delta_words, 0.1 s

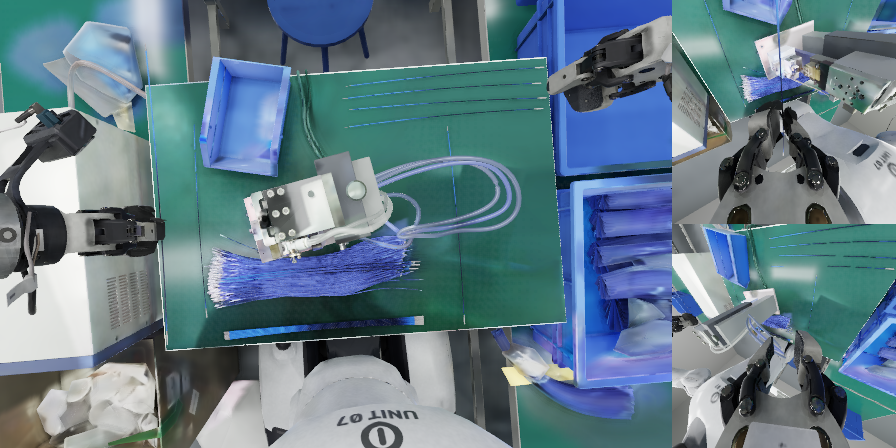R 257 454 156, -50 87 -5, 86 50 6, 28. L -217 482 -6, 48 88 3, 87 -48 7, 1. Camera 750, 0 100 0, 100 0 0

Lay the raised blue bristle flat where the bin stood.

R left 32 up 45 away 12 tipaway 1 open 1 L right 12 up 44 away 21 tipaway 1 tipright 3 close 1
